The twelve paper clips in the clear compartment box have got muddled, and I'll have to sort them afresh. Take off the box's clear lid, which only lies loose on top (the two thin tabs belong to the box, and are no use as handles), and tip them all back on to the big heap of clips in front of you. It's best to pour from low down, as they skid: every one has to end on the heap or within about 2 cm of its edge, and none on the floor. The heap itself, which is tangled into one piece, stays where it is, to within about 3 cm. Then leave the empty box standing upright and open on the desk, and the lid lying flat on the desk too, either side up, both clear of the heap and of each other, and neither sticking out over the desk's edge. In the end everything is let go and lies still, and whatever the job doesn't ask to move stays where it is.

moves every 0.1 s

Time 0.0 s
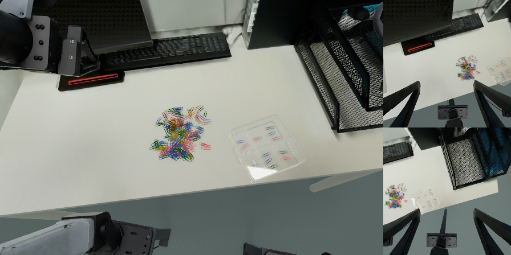C564 R577564294506588547599502484098 L443563316509587548598499483098

R499502500 L505504498501499498500
R499503501 L511508496502498496500
R496512502501501499494 L531524486504496486491
R494519504502502498494 L549535477506493477491
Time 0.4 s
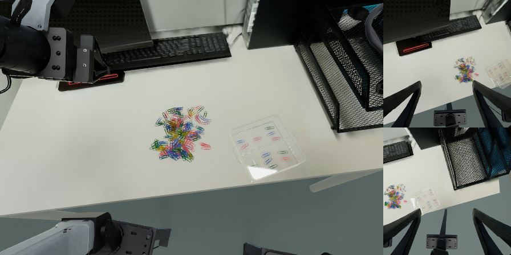C564 R576568295506588547599502484094 L449570315514585551598494483092

R488531503502504497485 L562546467503492468478
R486538503503507496488 L566551464500490462482
R485544503504509496489 L567556463493491458474
R487547503504510497494 L566559463487492456482
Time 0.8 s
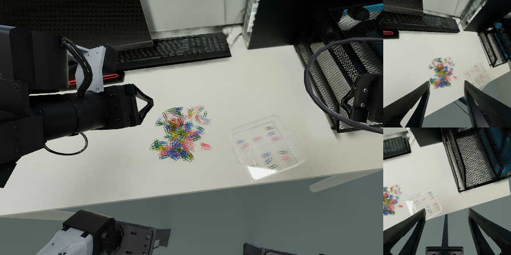C564 R570583299509586551598500482077 L470587305541571557591460485060

R487548503505511497500 L566559463481494456475
R487548503506512497500 L566561462475497456483
R487546503507512498500 L561557463471499461492
R488544503507512498500 L556555463468501465500
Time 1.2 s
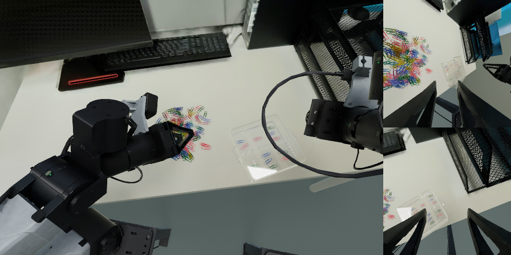C564 R563601301514582556597499476076 L493605296570553547564423492039

R492537503506511499500 L548547467470502472500
R495530502505510499500 L541546469470503479500
R500527504504508499500 L532540479476502488500
R503529505502506498500 L526535487481501494500
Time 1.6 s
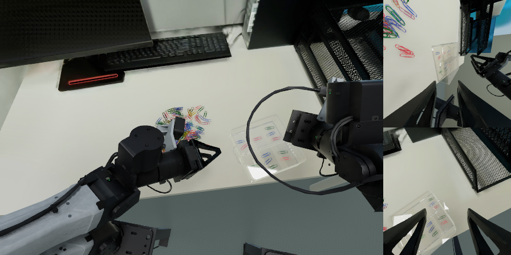C564 R560612303518578560595501469076 L507618290583545532545411508039

R505525503500504498500 L517525493488500497500
R504518501500503498500 L510519495492500499500
R503507501 L504511496495499500500
R503502501 L501506497
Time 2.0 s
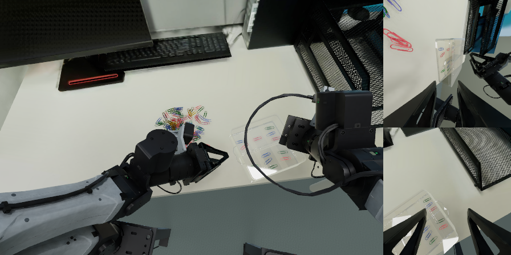C564 R561618304520578559595501468076 L511623289584546528544411515039

R502500501 L500503498
R502499501 L500502498
R502499500 L500502498
R502499500 L500502498
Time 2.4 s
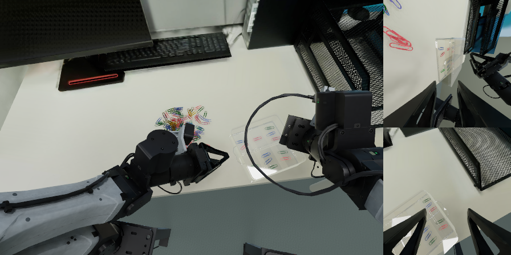C564 R561618304520578559594500467076 L511623288584546528543411516039

L499502498
L499502498
hold
hold
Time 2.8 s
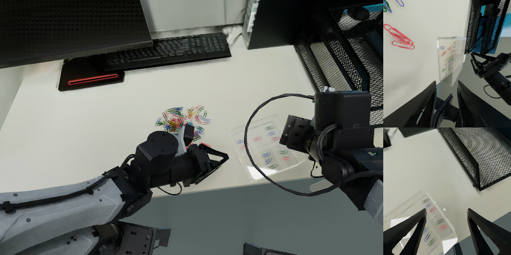C564 R562618304522578559594499466076 L511624288584547528544412516039

hold
hold
R499503502500499500460 L503501501
R499507504500499500460 L505502502
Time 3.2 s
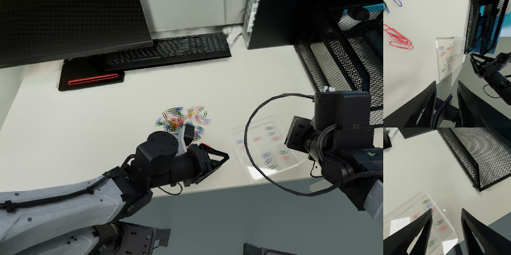C564 R562618305522577560594500466045 L511624288584546528543411516039

R498519508499499500460 L512507505
R498530510498499500464 L518509509
R498528506497499500477 L517507510
R498521502496499500500 L516499511
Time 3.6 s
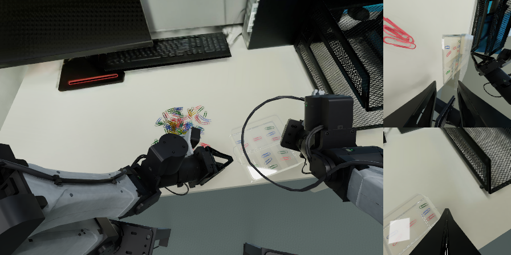C564 R561625308521577560594500466000 L514629288583549526545413518039

R499510501 L512493510503499498500
R499505501 L510492509503499498500
R499503500 L508492508
R499502500 L507491508
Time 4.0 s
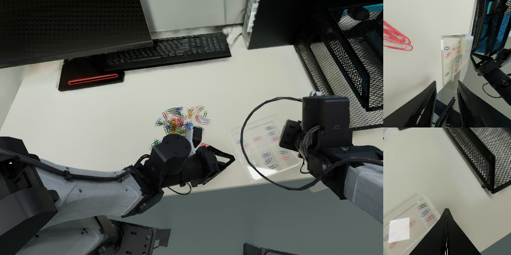C564 R561627308521578559594499467000 L515630289583548527545413517039

R499502500 L507491508
L507491507
L505493506
L503497503
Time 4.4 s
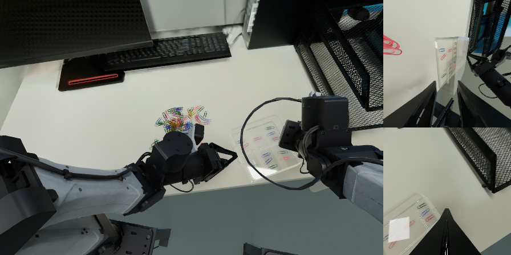C564 R561627308521578559594499467000 L517628290584546528544411516039

L501499502
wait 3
R499498501
R499495501
R499495501
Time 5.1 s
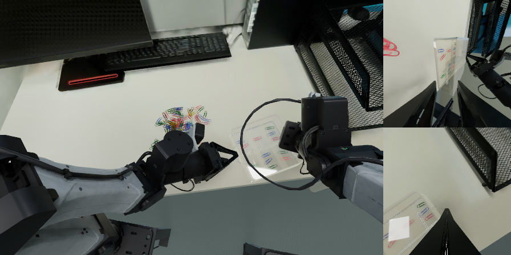C564 R561628307521579558594499467000 L517627290584546528544411515039

R499494503
R499494503
R499494503
R499494503
R499494503
R499494503
R500494504
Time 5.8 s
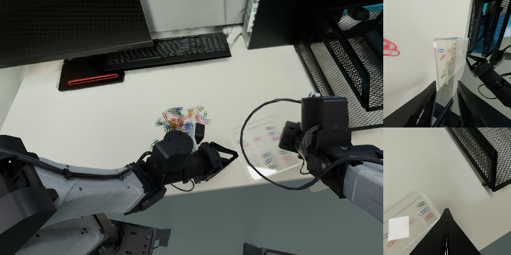C564 R561628307521579557594499467000 L517627290584546528544411516039

R500494504
R500495503
R500496502
R501498501
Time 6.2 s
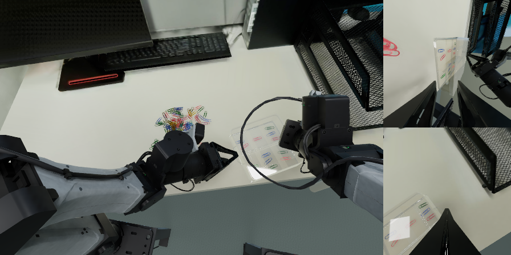C564 R561626308521578559594500467000 L517627290584546528544411516039

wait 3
R495499500501499500500
R489500501501497500500
R479500500500493500500
R473501500500491500500
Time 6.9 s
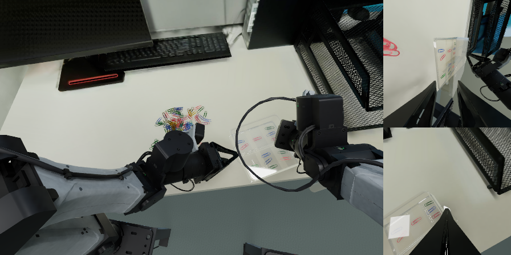C564 R556626308517578560596500472000 L517627290584546528544411516039

R470501499500490500500
R468502497500490500500
R475502497500492500500
R483503497499494500500
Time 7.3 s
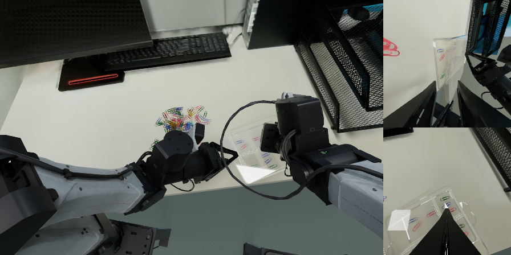C564 R547626308510578562599500484000 L517627290584546528544411516039

R493499498 L500500500500500500461
R498495499 L500500500500500500461
R503480501 L500500500500500500487
R507469503 L499501499499500500493
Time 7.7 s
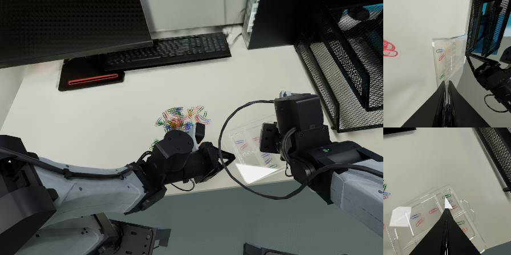C564 R546622307509579560599499486000 L518627291584546528543411515008

R506468506502500501534 L498499499500500500493
R506476506503501501534 L498496498500500499493
R504492502500500500519 L494483497502500494493
R504500500 L489469495503500489493
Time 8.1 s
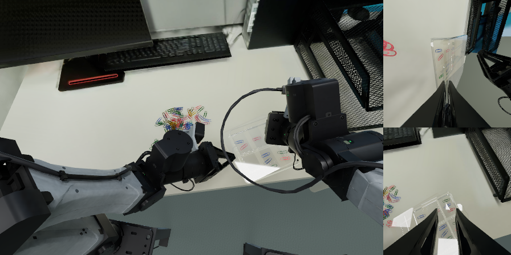C564 R546614309509578562599500487034 L517625291585544529541410514008

R503502500 L486461494504500486493
R503502500 L485461493504501486493
R503502500 L489476492501501490493
R504504499 L493483493501502492493
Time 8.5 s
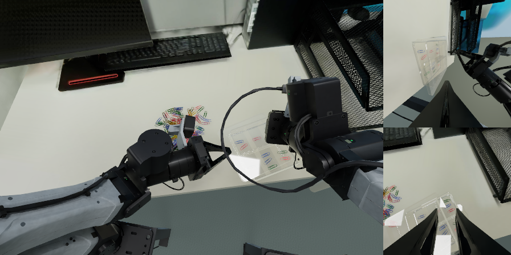C564 R546614309508578563599500487034 L514614291589531532530405509000

R504504499 L494496493498501496500
R502504499 L494501494
R501504499 L495501495
R500500500500500500500 L500500500500500500500
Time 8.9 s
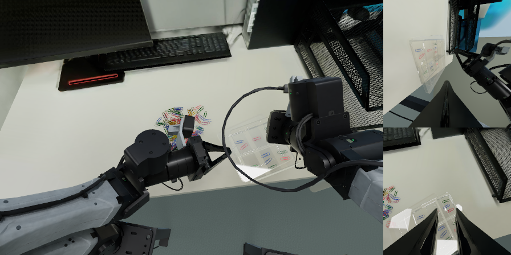C564 R547614309509578563599500486034 L514612290590529531528404509000

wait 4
L496505505499498503538
L491512510497497507538
L487523520496494511522
L487529528496493513500
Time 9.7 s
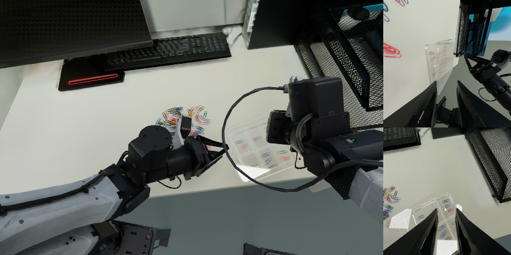C564 R547614309509578563599500486034 L511619293585541532537409517038

L493526521498495509500
L498518513500498504500
L501506508
L500501506
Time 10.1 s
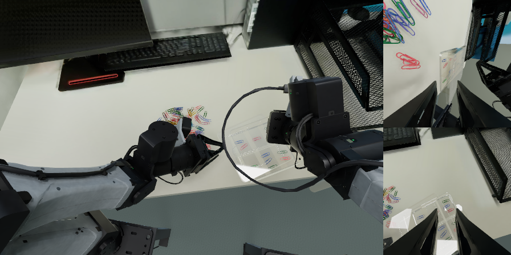C564 R547614309509578563599500486034 L510627296582547532543412520038

L500496505
L500495506
L500495506
L500495505
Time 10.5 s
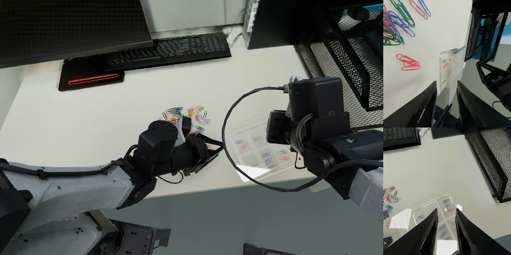C564 R547614309509578563599500486034 L510626297582547533543412520038

L500496504
L500498503
L500498502
hold
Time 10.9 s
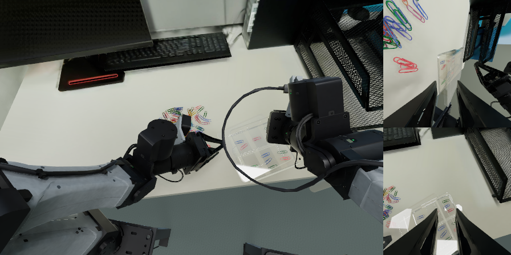C564 R547614309509578563599500486034 L510626297582546534542411519038

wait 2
L504497503501500500500
L508494506502500499500
L513497508
L517504507
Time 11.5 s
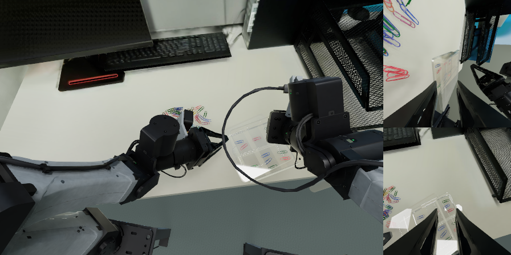C564 R547614309509578563599500486034 L513624301583544536540410517038

L517507505
L517507502
L511506498
L506507495497500501500
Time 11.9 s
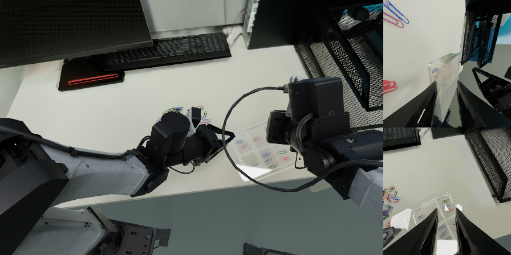C564 R547614309509578563599500486034 L517625303582544536541410516038

L501508493496500501500
L500509492496500501500
L500509492496500501462
L500508492497500501462
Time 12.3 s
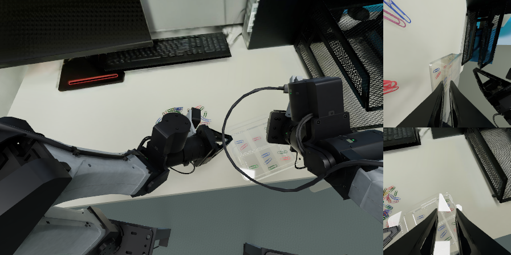C564 R547614309509578563599500486034 L517625303582544536541410516013

L500507492497500501487
L499510491496500502489
L499510491496500502489
L499510491496500502489
